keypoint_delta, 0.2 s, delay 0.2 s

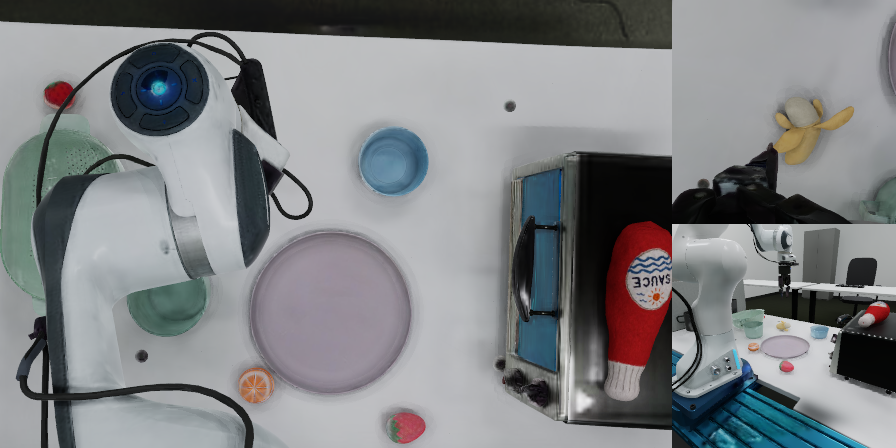R -115 820 118, 1 100 0, 19 0 -98, 84. Camera 1039, 3 100 4, 100 -3 0

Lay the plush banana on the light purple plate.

R473572513518499501479500498
